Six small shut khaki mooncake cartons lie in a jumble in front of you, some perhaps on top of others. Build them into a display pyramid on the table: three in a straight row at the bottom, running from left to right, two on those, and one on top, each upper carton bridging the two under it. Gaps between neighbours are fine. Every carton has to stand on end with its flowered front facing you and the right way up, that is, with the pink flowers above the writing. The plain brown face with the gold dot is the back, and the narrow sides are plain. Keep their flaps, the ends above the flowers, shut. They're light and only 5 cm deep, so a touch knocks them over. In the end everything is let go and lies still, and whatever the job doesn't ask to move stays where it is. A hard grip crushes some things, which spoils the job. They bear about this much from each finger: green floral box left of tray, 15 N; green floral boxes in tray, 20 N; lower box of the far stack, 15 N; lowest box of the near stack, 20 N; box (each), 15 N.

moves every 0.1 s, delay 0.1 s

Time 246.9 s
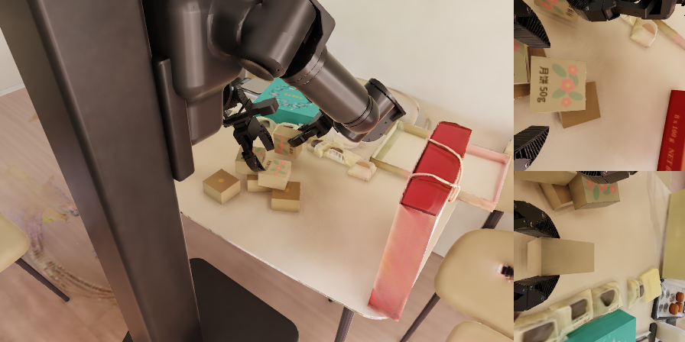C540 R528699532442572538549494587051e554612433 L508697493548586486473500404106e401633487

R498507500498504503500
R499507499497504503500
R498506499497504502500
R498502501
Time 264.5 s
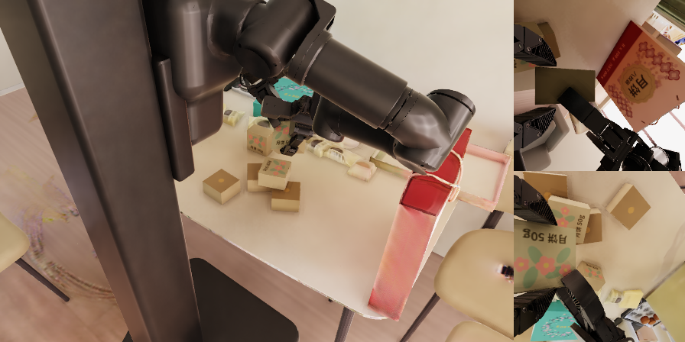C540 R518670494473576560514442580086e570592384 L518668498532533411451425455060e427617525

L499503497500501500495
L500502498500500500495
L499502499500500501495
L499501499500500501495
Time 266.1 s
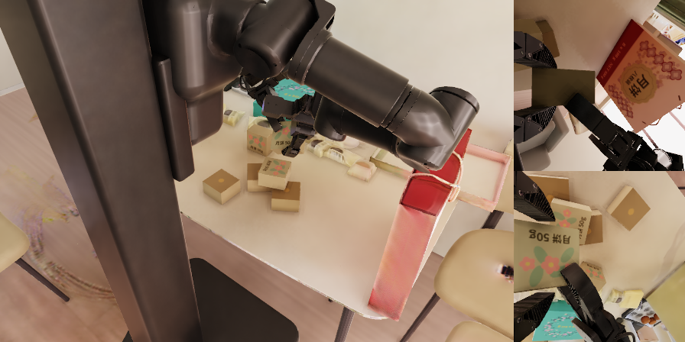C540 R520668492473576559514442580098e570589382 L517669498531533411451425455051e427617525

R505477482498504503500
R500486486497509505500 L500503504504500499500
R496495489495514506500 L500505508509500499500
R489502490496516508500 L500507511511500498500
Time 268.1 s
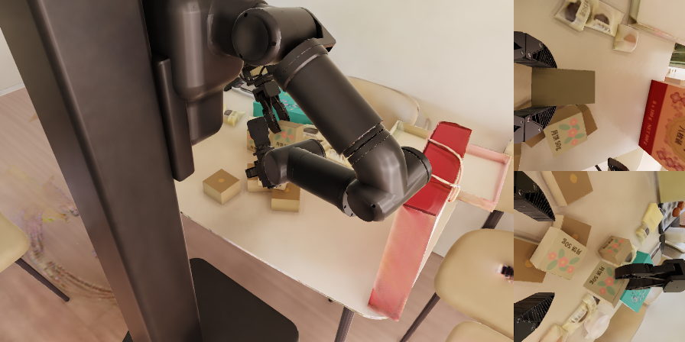C540 R509687479510560579596475507099e547607367 L519688528539578451445477420051e419614530

R496518501507515510500 L498521515510500499500
R497517501506513510500 L499520513510500499500
R497514501505511508500 L499518509508500499500
R499511501505509506500 L499515507506500499500
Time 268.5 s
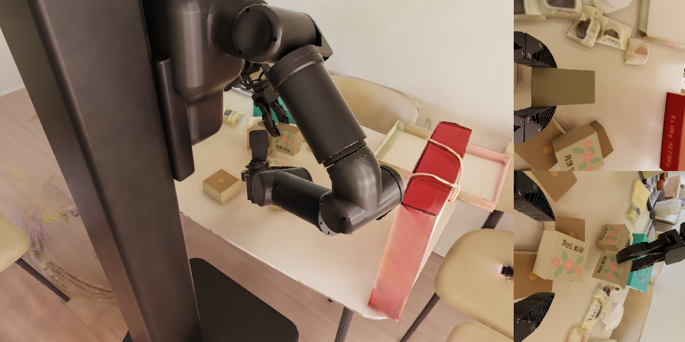C540 R509693480518555582598488486099e538612366 L519696534540584463445490417051e418614529

R498506501503505504500 L498509503
R499505501502504503500 L499507501502500500500
R500503503503505504500 L500508502503500499500
R499504502502505504500 L500509502504500499500
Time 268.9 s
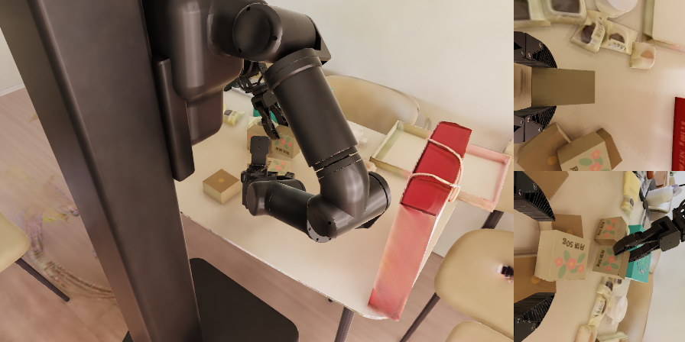C540 R509695480522552583597494479099e534615366 L519699536541585467445494416051e418615528

R499504501502504503500 L499509502503500500500
R499503502502504503500 L499508501503501500500
R499504501502504504500 L500508502503501499500
R499502502503503503500 L499507501
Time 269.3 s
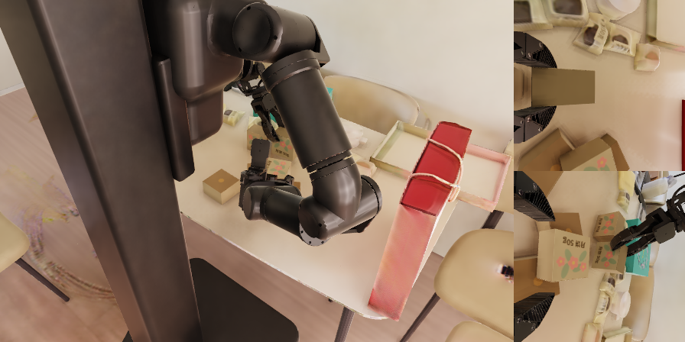C540 R509696481524551583596498473099e531617367 L519702537542586471445499417051e418616527

R499502501 L499504501
R498500501
R498499501
R498499501
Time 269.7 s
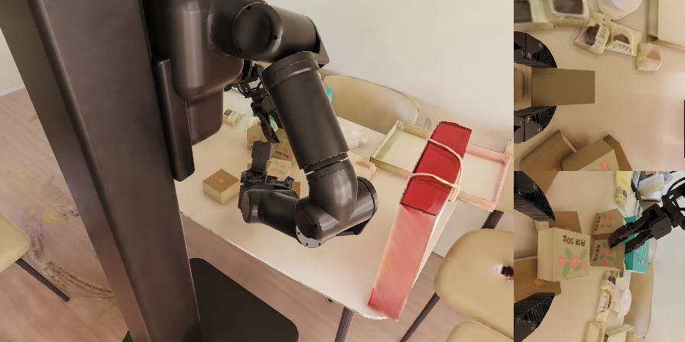C540 R509697481525550583596499472099e530617367 L519703537542586471445499417051e418616527

R498499501
R498499501
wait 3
R500503506499501501500 L500503500501499500500
R501507512 L500506501
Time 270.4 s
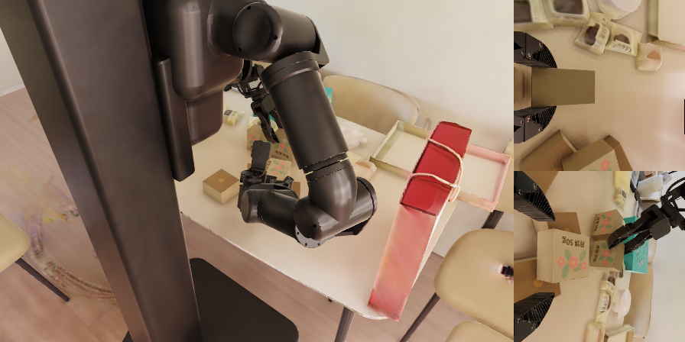C540 R509698481525551583596500471099e529618368 L519704537542586472445500416051e418616527

R504508516 L499508499501500501500
R507508514 L499507500
R506507511 L499504499
R505506509 L499503500
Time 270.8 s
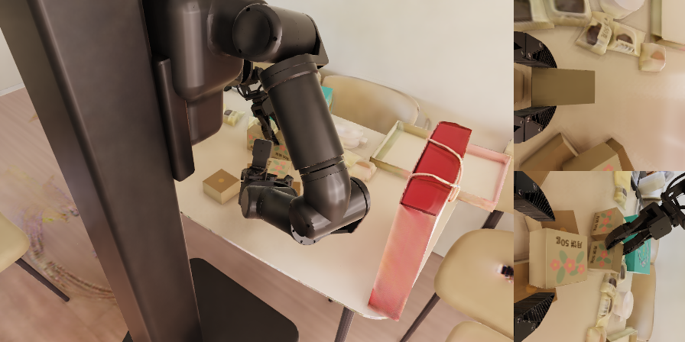C540 R510700487525551583596501471099e528621371 L519706537542587473445500416051e419617526

R503504507 L499503500
R503503506500500499495 L499504500
R503504506500500500495 L500506499
R504504507 L500507499
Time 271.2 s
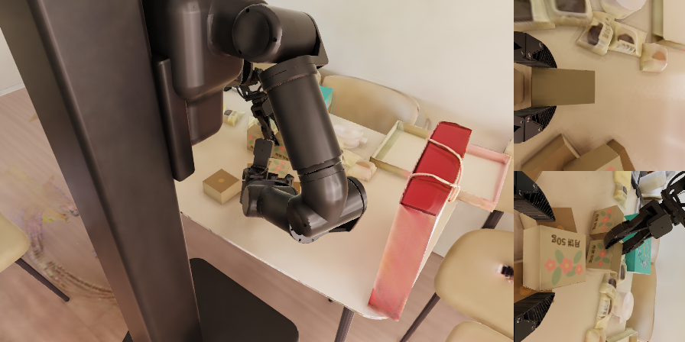C540 R510702489525551583596501471096e527622373 L519707538542587473445500416051e419617526

R504503506 L499507499
R503502504500500499495 L498504500500499500515
R502502502500500499495 L499502499500499500515
R502501502500500500495 L499501499500500500511
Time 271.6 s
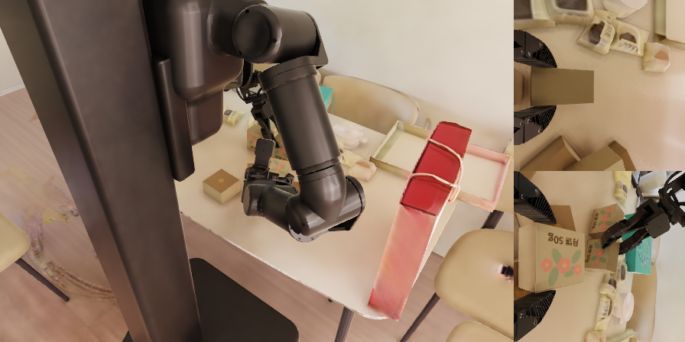C540 R511703490525551583596500471091e527623374 L519709537542587473446501416061e420617526

R501500501500500500495
R501500501500500500495
R501500501500500500495
R501500501500500499495
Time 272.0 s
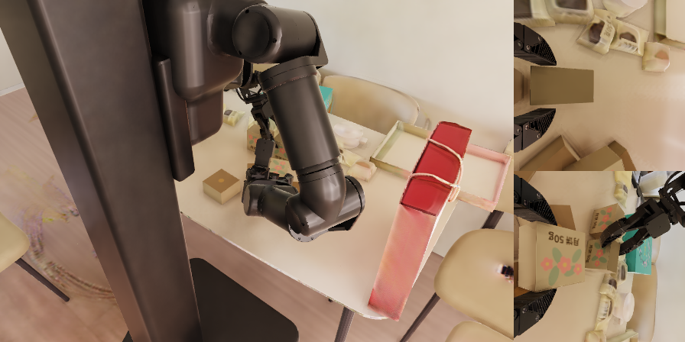C540 R511703491525551583596501471086e527623374 L519709537542587473446501416064e420617526

R501500500500500500495
R501500500500501500495
R501500500500500500508
hold
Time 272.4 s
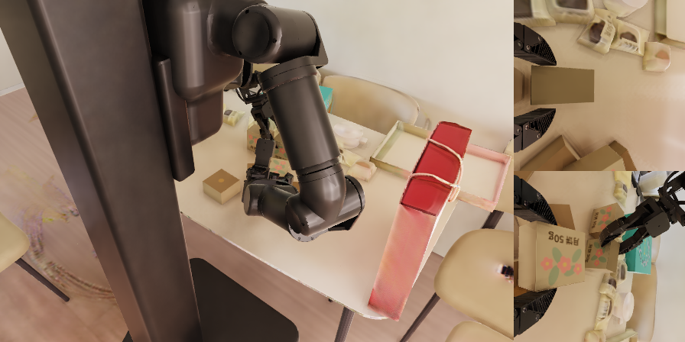C540 R511703491525551583596500471086e527623374 L519709537542587473446501416064e419617526

hold
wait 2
R500485500 L494487504
R500470500 L488474508
R498468502501498495500 L486468510500501501500
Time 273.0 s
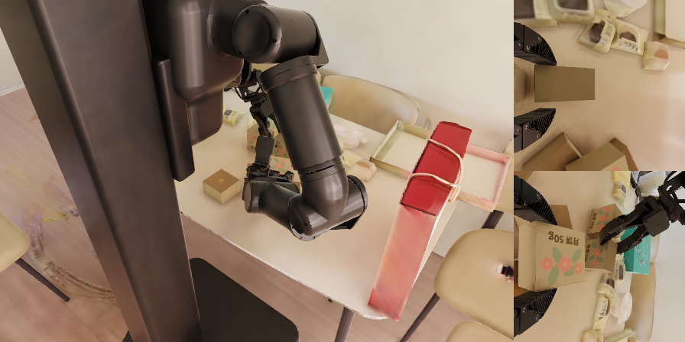C540 R511697491525550583596500471086e528622373 L516704539542587473445500416064e417616527

R496475502501496491500 L487469508499502501500
R493483504501494487500 L490471504499505503500
R493486508502493484500 L490474502498507505500
R491489510502493484500 L492474499498509505500
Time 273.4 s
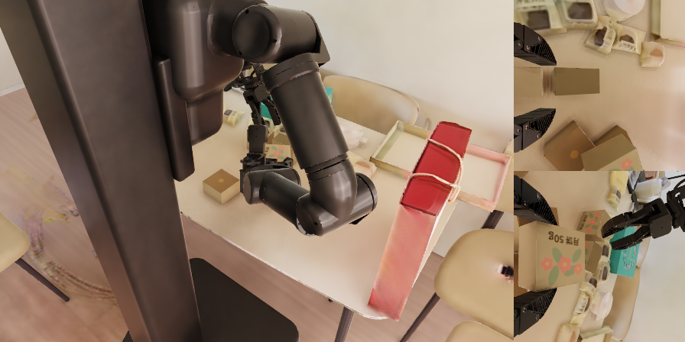C540 R510689493527544586596482479086e531620373 L510693540535588468440495420064e412611532

R489490511502493485500 L490475499498509505500
R488492512502493485500 L490476497498508505500
R488494512502493484500 L490477497498508506500
R487496513502493484500 L491477495498509506500
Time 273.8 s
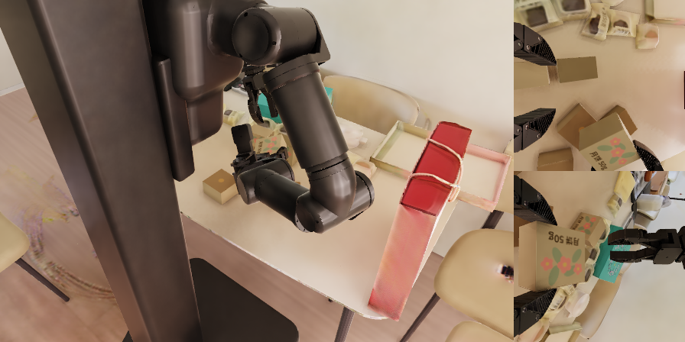C540 R506685497527534590591460488086e531623377 L505683538523589461431487429064e413606537

R487497514502493484500 L492478495499509505500
R487498514502493484500 L492480493499508505500
R487498514502493484500 L491482492498508506500
R487499513502493484500 L492484491498509506500
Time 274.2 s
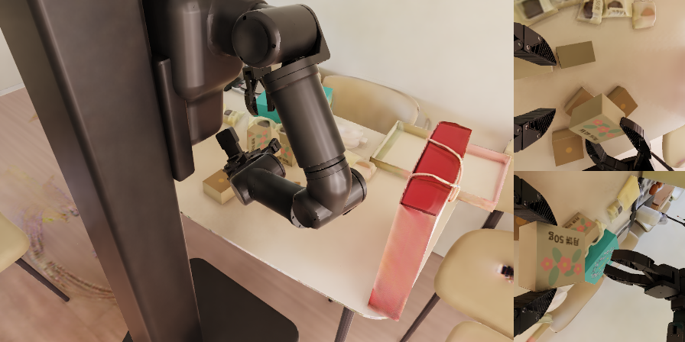C540 R501684503525525593579439495086e530626382 L501675535511589456424478438064e415602540

R487499513502493484500 L493485491498509505500
R488500512501493484500 L493488489498509505500
R489500512501493484500 L493490489498508505500
R492500507501496491500 L496495493499505503500
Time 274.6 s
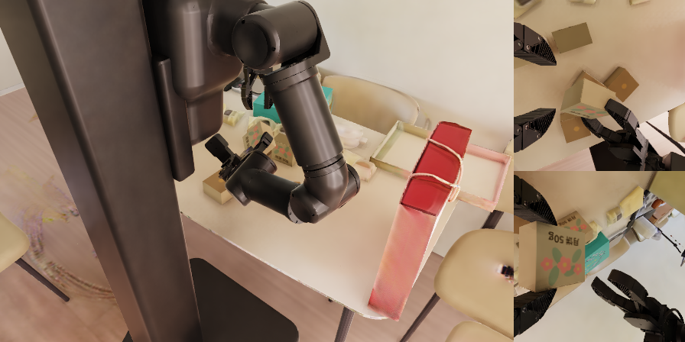C540 R497684508521517596563422500086e529628388 L498669531498588452419470449064e418599542

R493500506501496492500 L497498494499505503500
R493499506501495489500 L495499492498506504500
R494500507501495490500 L496499492499506503500e508489506
R494500505501496492500 L496500494499504503500e507487507
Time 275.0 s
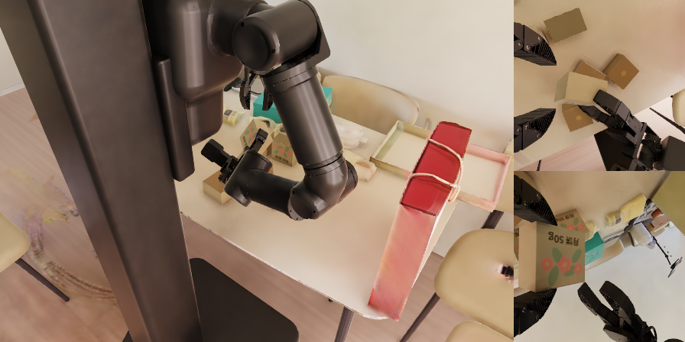C540 R495684510517513598552414503086e529629391 L496669527491586450417466456064e420597542

R495500504501497492500e497502503 L495501497500504503500
R495499503501497492500e497502502 L496503496499504503500
R496500502501497493500 L497503494499505503500
R496501501500497495500 L498502496499503502500
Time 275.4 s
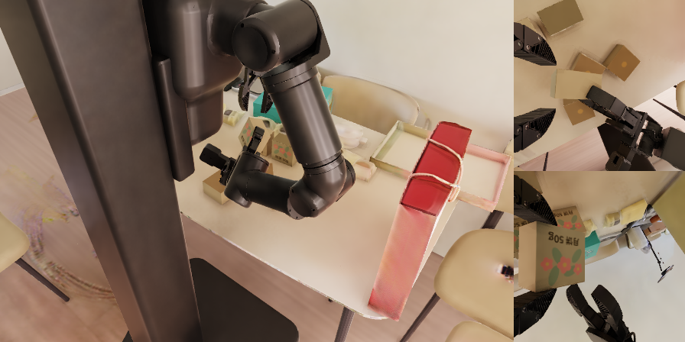C540 R494683511514510599541409503086e529629393 L494669525485585450416462461064e422595544

R498500502 L499501498e504492504
Le502491504
L499500503
hold
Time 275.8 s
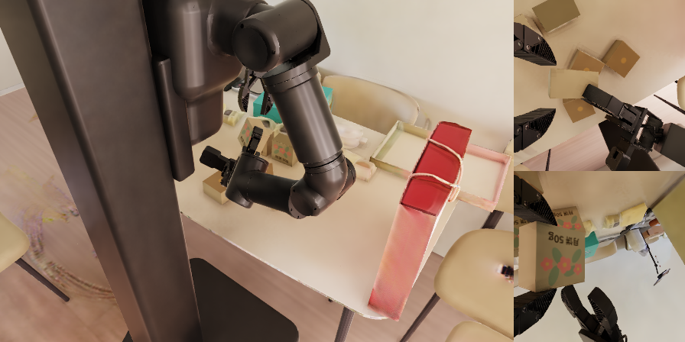C540 R494684512513510599539408504086e529629394 L494669525484585450416461462064e423593544

hold
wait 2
L500507497500501500500
L500514495500502499500
L498517492
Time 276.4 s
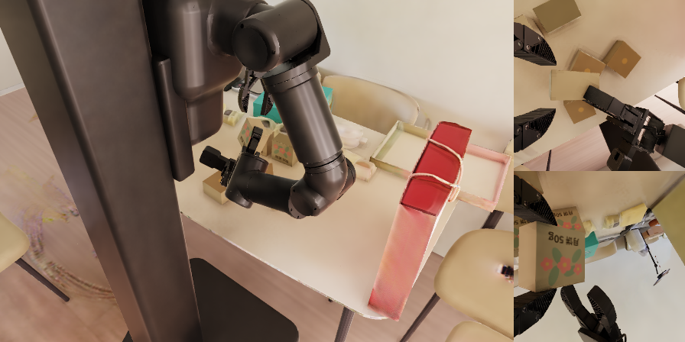C540 R494684512512510599539408504086e529629394 L495671525484585450415462463064e424594544

L496515491
L497512492e502499500
L498509493e503497501
L498506497
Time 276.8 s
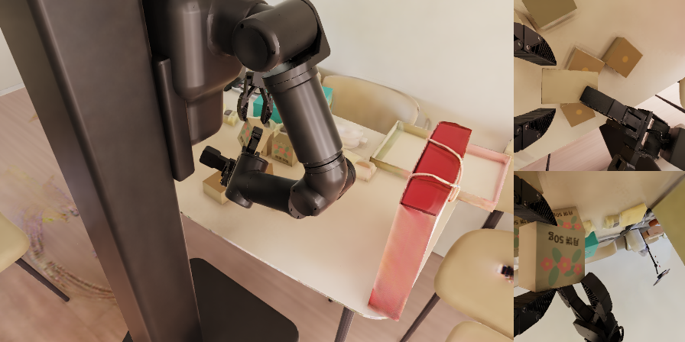C540 R494683512512510599539408504086e529629394 L493677521484585450415462463064e424595543

L499506497500501500495
L499506495499501500495
L498507495500500500495
L498506496
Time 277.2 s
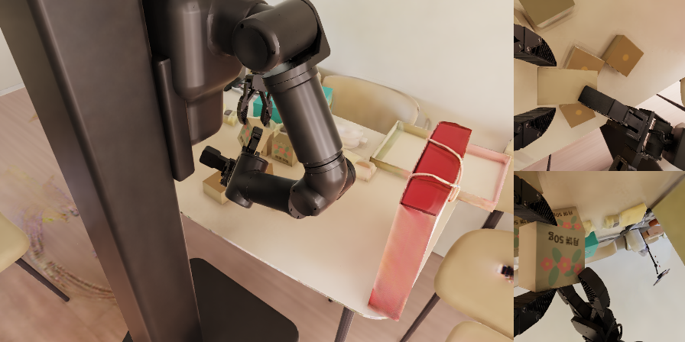C540 R494683512512510599539408504086e529629394 L493679520483585450415462464061e424595543

L498504497500500501495
L499503499500500501495
L500502499500500500495
L499501499500500500495
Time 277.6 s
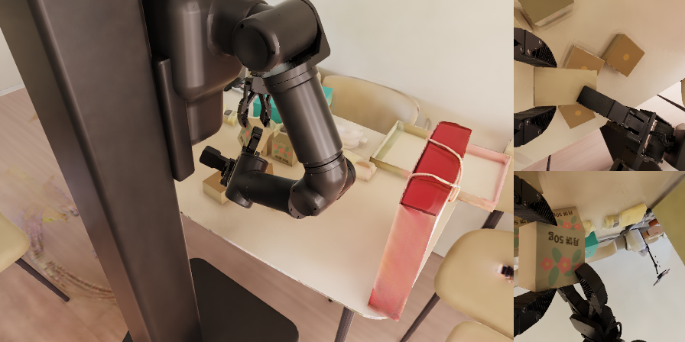C540 R494683512512510599539408504086e529629394 L493680520483585450415462464055e424596543

L499501499500500500495
L500500500500500500495
L500500500500500500495
L500500500500500500495
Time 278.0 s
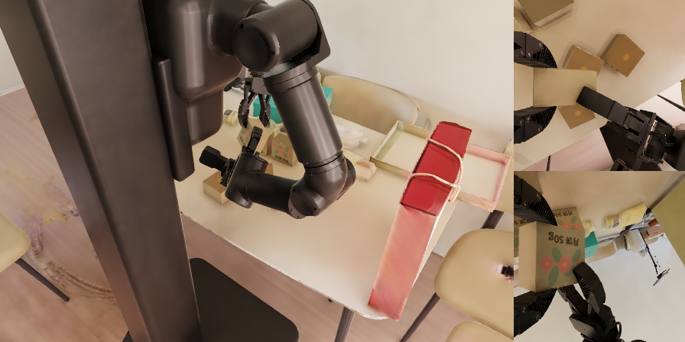C540 R493683512512510599539408504086e529629394 L493680520483585450415462464051e424596543

L500500500500500500495
R500500499500500500514 L500500500500500500495
R500500499500500500513 L500500500500500500508
R498499485500500500511
